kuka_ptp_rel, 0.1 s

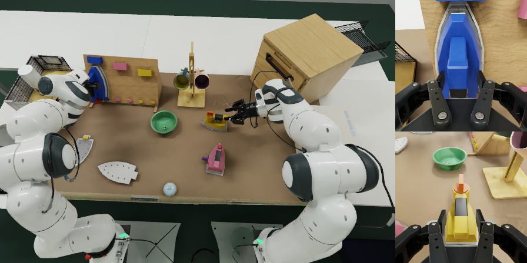R joints 15 16 -14 -120 76 115 -128, 582 -160 116, 10 85 -52, 99 -12 0, 49. L joints 11 16 -3 -114 -43 166 54, 721 552 148, 66 -4 -75, -6 -100 0, 58. Camera -28 -24 1046, 48 1 -88, 3 -100 1

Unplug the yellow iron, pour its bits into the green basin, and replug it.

R: GRIP(49.7)
L: PTP_REL {A1 -0.10, A2 -1.12, A3 0.35, A4 -0.61, A5 0.56, A6 -0.56, A7 -0.52}
